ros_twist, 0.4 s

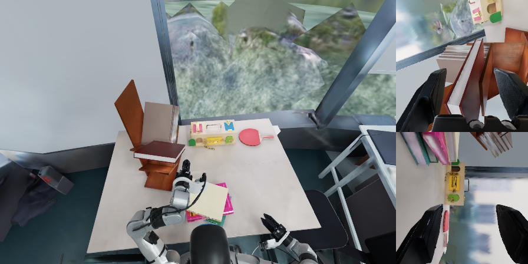R 186 -270 137, 80 60 -1, 1 1 100, 58. L 315 73 411, 92 -6 -40, -36 28 -89, 53. Camera -43 20 1044, 65 0 -76, -4 -100 -3

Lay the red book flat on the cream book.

right_twist: {linear: {x: 0.000, y: 0.000, z: 0.000}, angular: {x: 0.00, y: 0.00, z: 0.00}}
right_gripper: {position: 0.058}
left_twist: {linear: {x: -0.026, y: 0.071, z: 0.115}, angular: {x: 0.14, y: 0.10, z: 0.52}}
left_gripper: {position: 0.053}
